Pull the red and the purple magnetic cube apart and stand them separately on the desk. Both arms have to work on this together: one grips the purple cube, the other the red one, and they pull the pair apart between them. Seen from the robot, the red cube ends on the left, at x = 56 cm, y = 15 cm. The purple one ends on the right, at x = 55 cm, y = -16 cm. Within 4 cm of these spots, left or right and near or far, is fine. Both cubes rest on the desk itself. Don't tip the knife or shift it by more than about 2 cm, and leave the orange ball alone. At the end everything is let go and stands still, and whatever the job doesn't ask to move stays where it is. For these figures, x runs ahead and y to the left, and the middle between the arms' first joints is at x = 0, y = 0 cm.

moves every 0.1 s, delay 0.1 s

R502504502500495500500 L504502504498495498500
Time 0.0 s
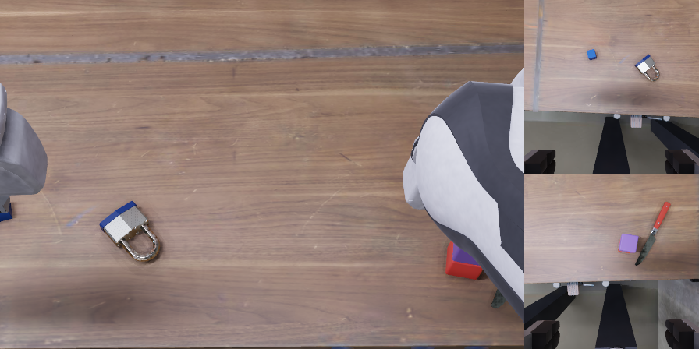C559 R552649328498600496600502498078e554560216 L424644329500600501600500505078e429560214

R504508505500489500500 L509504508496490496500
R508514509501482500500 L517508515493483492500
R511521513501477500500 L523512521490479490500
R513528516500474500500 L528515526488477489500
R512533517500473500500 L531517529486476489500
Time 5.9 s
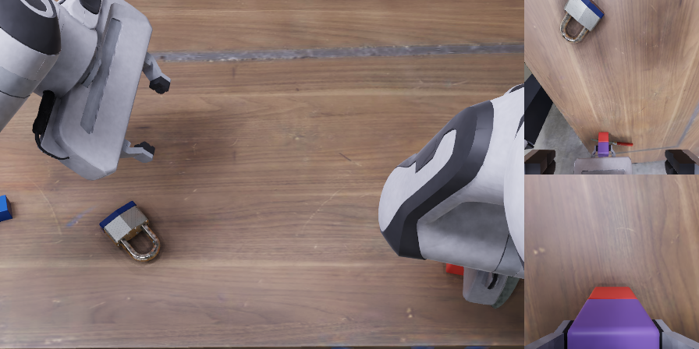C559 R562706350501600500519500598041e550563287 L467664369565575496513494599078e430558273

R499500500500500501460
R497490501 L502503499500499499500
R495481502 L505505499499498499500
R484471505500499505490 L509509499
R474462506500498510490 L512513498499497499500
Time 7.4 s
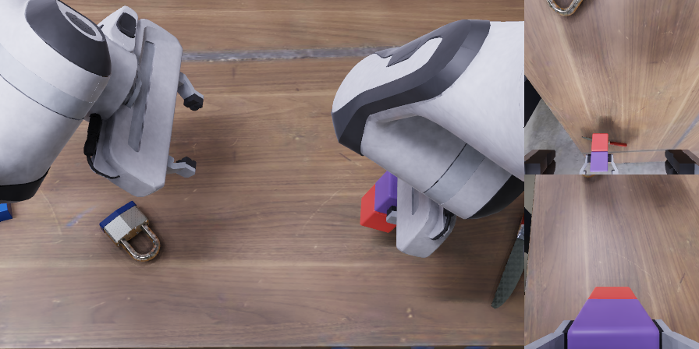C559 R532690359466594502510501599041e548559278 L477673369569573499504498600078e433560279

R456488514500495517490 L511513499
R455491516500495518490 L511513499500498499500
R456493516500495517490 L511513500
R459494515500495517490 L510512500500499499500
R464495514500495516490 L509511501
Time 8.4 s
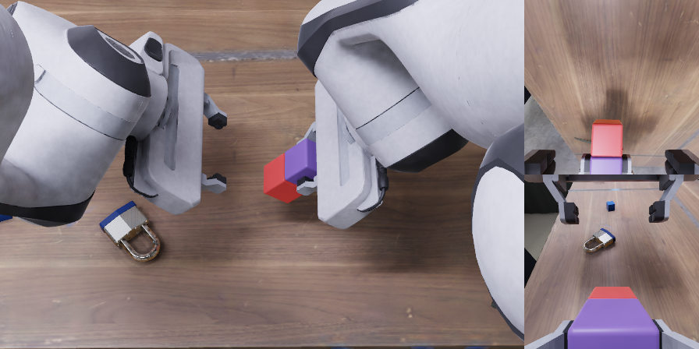C559 R507687367438578500501501600041e545563286 L484680368570572501498501600078e436563284

R486493505500497509490 L503504502
R487493505500497508490 L502504502
R487493504500498508490 L502504502
R487493504500498508490 L503504502502501499500
R489493503500498507490 L503503502
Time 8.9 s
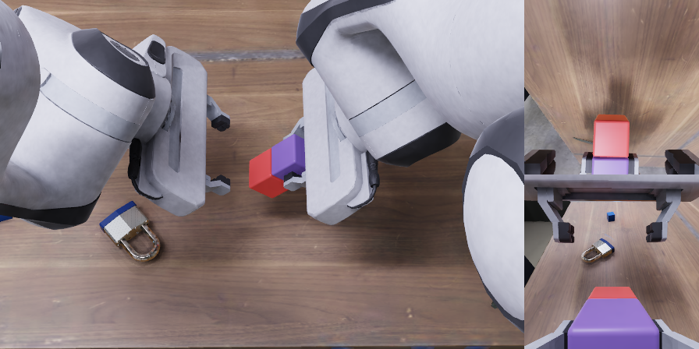C559 R502687369433574500500500600041e545564288 L485681368570572501497502600078e436563284

R492493503499498506490 L502503502
R495493502499498504490 L501502502502502499500
R497493501499498504490 L500502502502502499500
R497493501500498504490 L500501502503502499500
R497493500500498503490 L500501502503502499500
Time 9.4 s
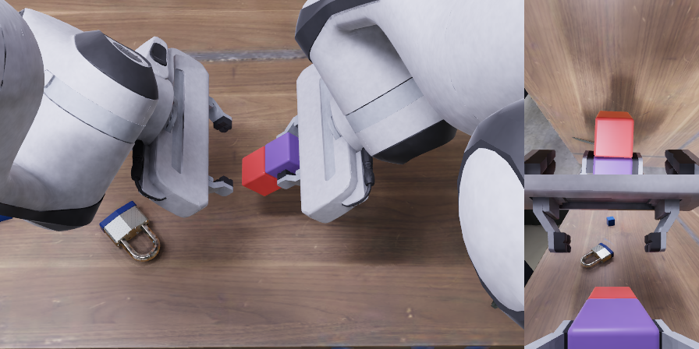C559 R501687369431573499499500600041e545564289 L486682368570571501496502600078e436563285

R497493500499499503490 L500501502503502500500
R497493500499499503490 L500501502502502500500
R497493500499499503490 L500501502502502500500
R497493500499499503490 L500501502502502500500
R497493500499499503490 L500501502502502500500
R497493500499499503490 L500501501502502500500
R498493500499499503490 L500501501502502500500
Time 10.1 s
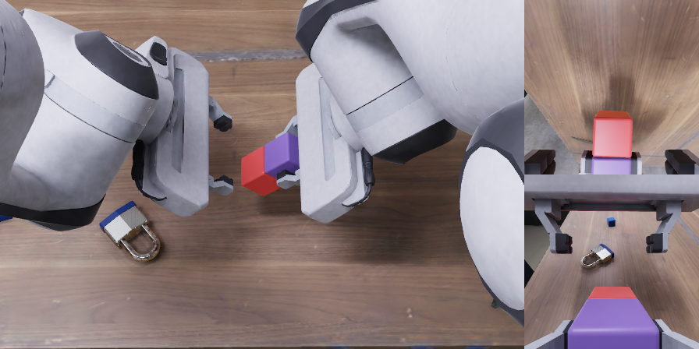C559 R501687369430572499499500600041e545565289 L486682368570571502496502600078e436563285

R499495500 L500501501502502500500
R500497500 L500501501502502500500
R500498499 L499501501502502500500
R500498499
R500498499
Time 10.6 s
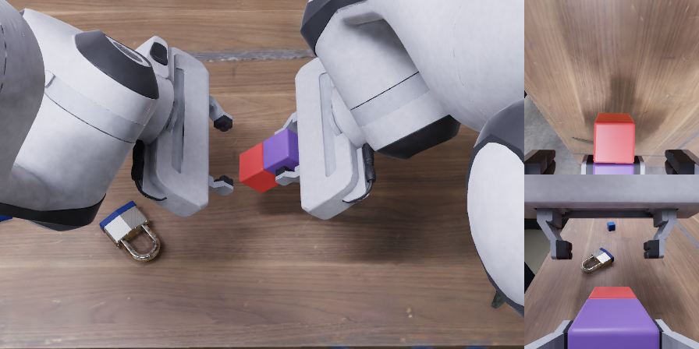C559 R501686370429571499498500600041e546564289 L486682368570571502497501600078e436563285

R500498499
R500499499
R500499498
hold
hold
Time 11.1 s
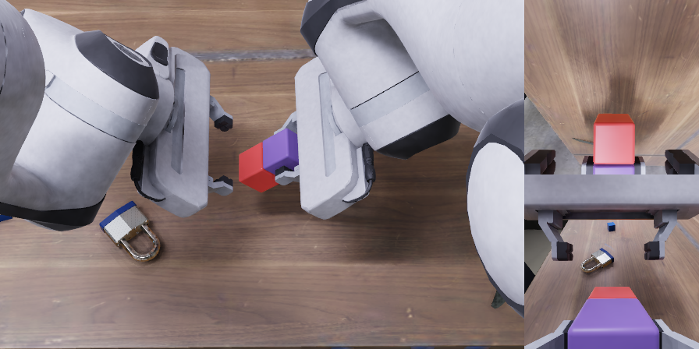C559 R500686370429570499498500600041e546564289 L486682369570571502498500600078e436564285

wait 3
L506505501
L512510501
L520517501
L527522501
L528523501
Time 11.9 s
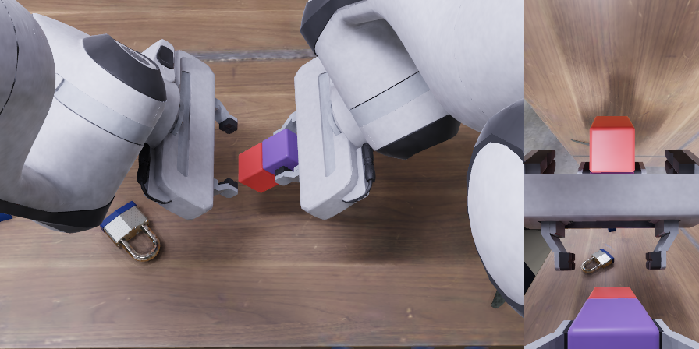C559 R500686369429570498498501600041e546564289 L489685369570571502498500600078e438565288

L526522502
L520517502
L515512503
L510507502
L507503502
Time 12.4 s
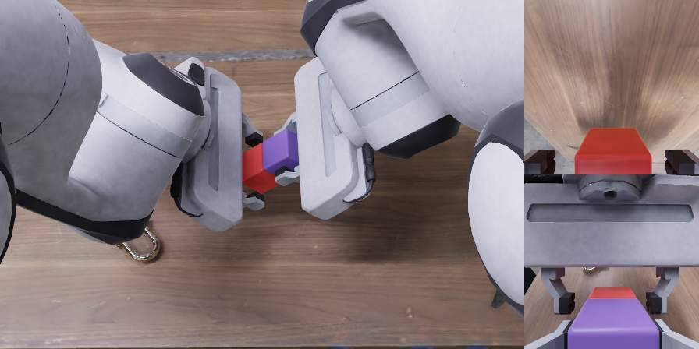C559 R501686369429570498498500600041e546564289 L496692369570571501498500600078e440569293

L506501501
L505500500
L505499500500500499460
L504499499500500499460
L504499499500500499460
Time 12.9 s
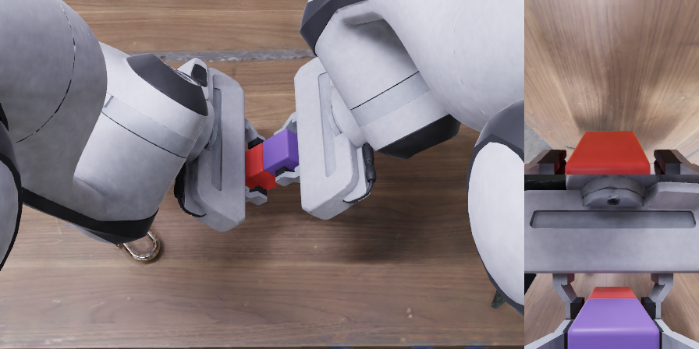C559 R501686369429571498498500600041e546564289 L496692369570571501498500600041e441570294

L504499499500500500460
L504499499500500500460
L504499499500500500460
R502497499 L501501499
R504495499 L499503499
R509490499 L494508499
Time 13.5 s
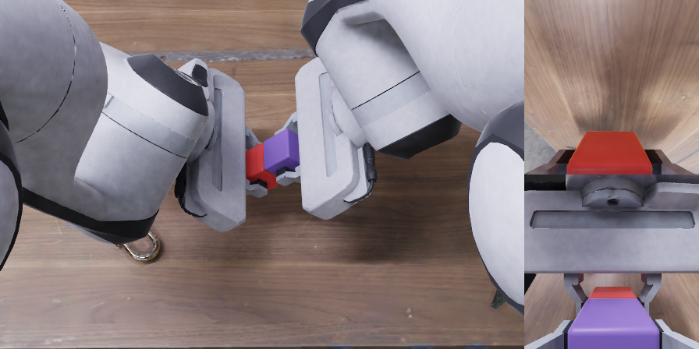C559 R501686369429571498498500600041e546564289 L496692369570571501498500600041e441570294

R513485500 L489513499
R520487503500500495490 L480517501501503504490
R525490506501501490490 L472520503502506509490
R528502512501501484490 L464517508504510515490
R530514517501501480490 L460512512505513519490
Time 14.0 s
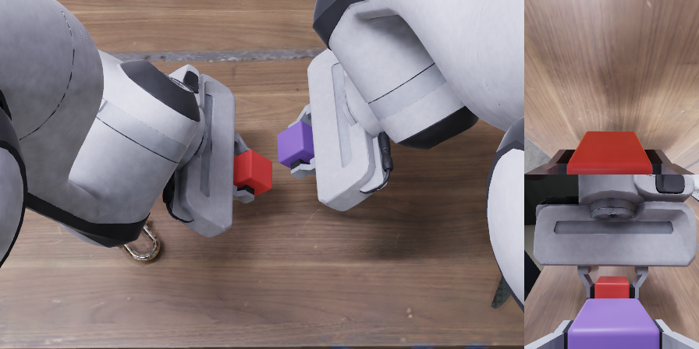C559 R507682370434575497497501600041e547563287 L489698370565576500503498600041e440571296

R529524521501501477490 L458507517505514522490
R527530525501502476490 L458505518504513523490
R524536528501502475490 L459505519504513524490
R522540531501501475490 L460506520505513524490
R520543532502501475490 L460508520505513524490
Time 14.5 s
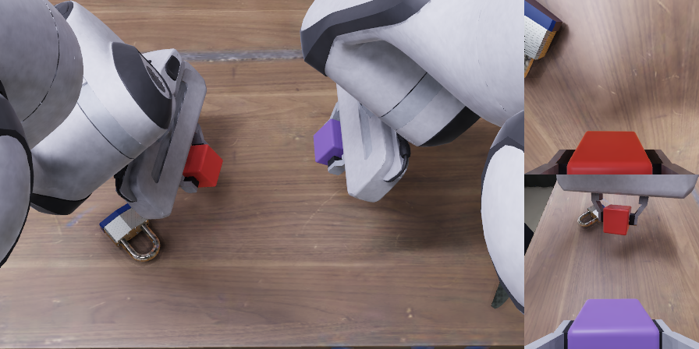C559 R519689374459591497497502600041e546564289 L472701377541591496524494597041e441572297

R519545533502501475490 L459509521505512524490
R517547532502501475490 L460512521505512525490
R516548531502500475490 L460515522505512525490
R512548529503500477490 L466520520505511523490
R510547526503500479490 L471524518505510520490
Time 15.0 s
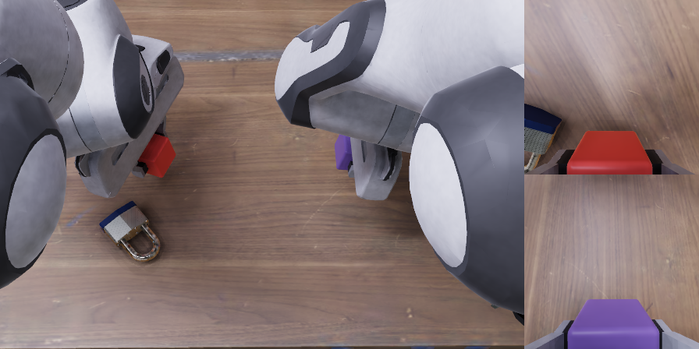C559 R526702380487599497498503600041e540571297 L455705384512599497544497590041e444575300

R506542523503500485490 L481525513504506514490
R503536520503500490490 L488525509502502509490
R502532518503500494490 L494523506501500505490
R502529517503500496490 L497521505501499503490
R501526516503500497490 L499517504
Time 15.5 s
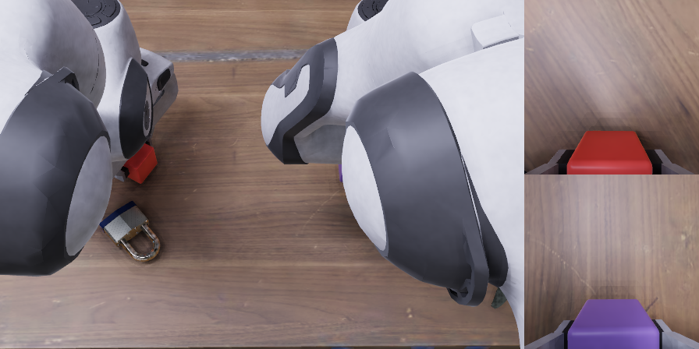C559 R528712382498600497498503600041e534578303 L450714386501600499550500587041e448581304

R501524515503500498490 L500514503
R500521514503500498490 L500514501
R499518514503500498490 L500515500
R498515513503500499490 L500515500
R498512513504500499490 L500515500
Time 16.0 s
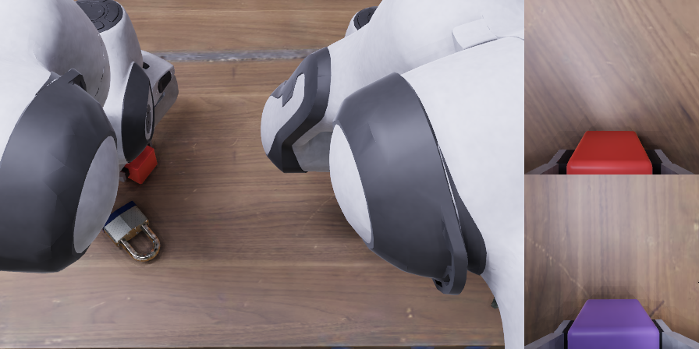C559 R528716383499600496498504600041e533580306 L450715387501600500550499587041e448582305

R498509513504500499538 L500513500500498501538
R498507512503500499538 L500511500500498501538
R498501512503500499538 L500505500500498501537
R498495511503500499517 L501496501500498501516
R498479510 L502475502
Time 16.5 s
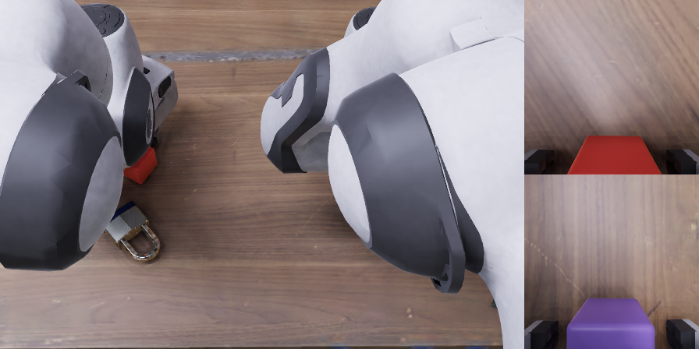C559 R528716384499600498498502600080e533580305 L450717387500600500550500587080e448582305

R499464509 L502459501
R499447507 L501440499
R500435504 L500427495
R499435500 L499426492
R499440497 L499430488498497501500
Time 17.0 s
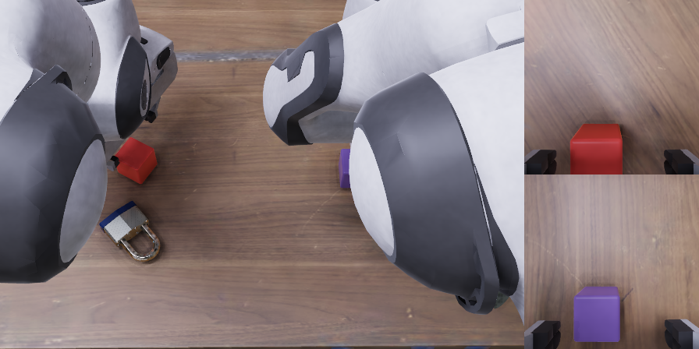C559 R528699387499600499498501600077e535573299 L451700391501600502550498586077e447577300

R499461495 L498452485498497501500
R499481496 L498473484498497501500
R499496497 L498489484498497502500
R499504498 L498497485498497502500
R499506500 L498497487498498502500
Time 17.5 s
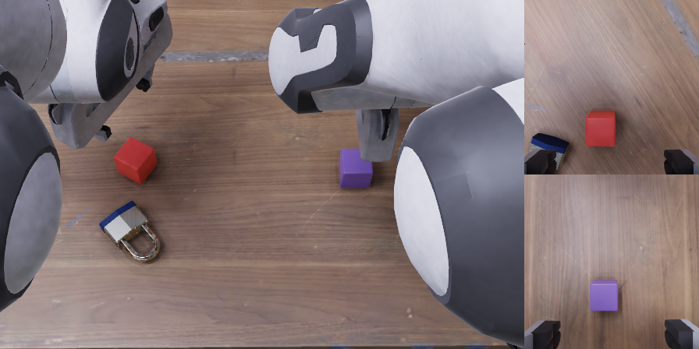C559 R528688386499600499498501600077e538567292 L451689390501600502550498586077e444570293

R499504501 L498496489498498502500
R499503502 L498495490498498502500
R499503503 L498495490498497502500
R499503503 L498495490498497502500
R499503503 L498495490498497502500
R499503503 L498495490498497502500
R499503503 L498495490498498502500
R498503503 L499494491
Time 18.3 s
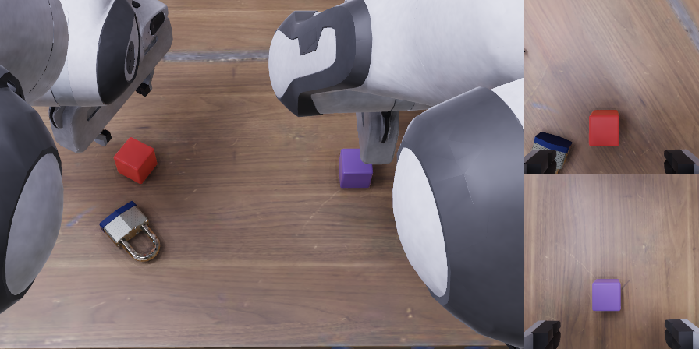C559 R528688385499600499498501600077e538567292 L451690389500600500549500587077e444570293

R499504503 L499494493
R499504503 L499495495
R501504503 L499496496
R501504503 L499497496
R501504503 L499497496
R500504503 L499497496
R500504503 L499497496
R500504503 L499497496
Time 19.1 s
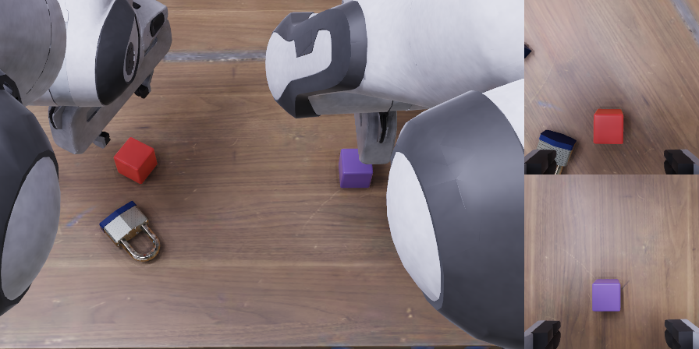C559 R528688385500600499498501600077e538567292 L450689388500600500549500587077e444569292

R500503503 L500497497
R500502504 L500498498
R500501504
R500500503
R500499503
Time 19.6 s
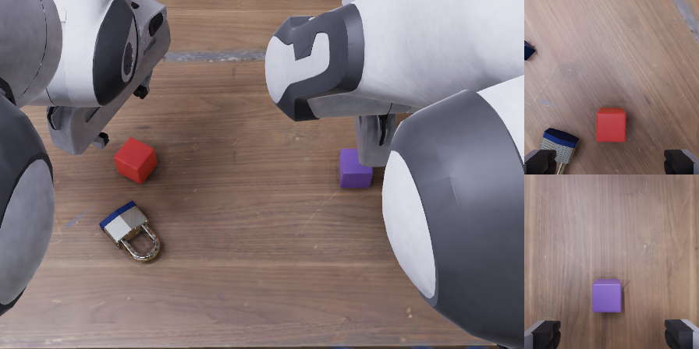C559 R528689385500600499498501600077e537568292 L450688387499600500549501587077e444569291

R500499503
R500499503
R499499503
R499499503
R499499502
R500500502
R500500502
R500500502
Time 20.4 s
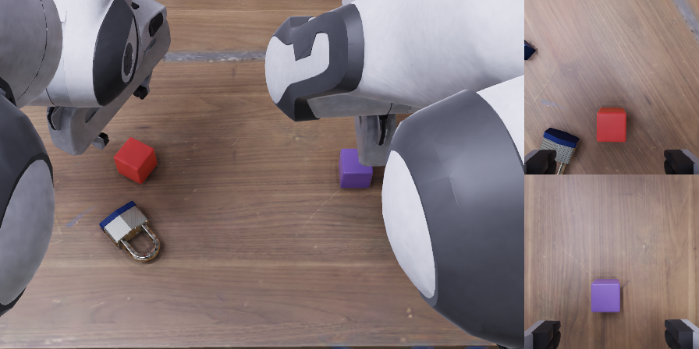C559 R528689386500600500498500600077e537568292 L450688387499600500549501587077e444569291

R500500502
R500500502
R500500502
